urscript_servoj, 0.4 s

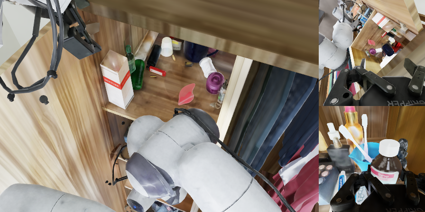R joints 57 70 -5 -106 -106 116 -4, 476 59 -298, 90 -26 -36, -28 -96 -1, 62. L joints -3 -63 5 -131 -6 95 62, 282 220 468, 45 -18 -88, 82 47 32, 88. Camera -105 6 835, 56 13 -82, 22 -98 0
servoj([1.0000, 1.2220, -0.0787, -1.8492, -1.8552, 2.0279, -0.0637]) # right
rq_move(75) # right
servoj([-0.0515, -1.0971, 0.0893, -2.2800, -0.1053, 1.6615, 1.0896]) # left
rq_move(1) # left

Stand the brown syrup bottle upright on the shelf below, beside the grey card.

servoj([1.0142, 1.2919, -0.0849, -1.7987, -1.8710, 2.0031, -0.0506]) # right
rq_move(191) # right
rq_move(0) # left
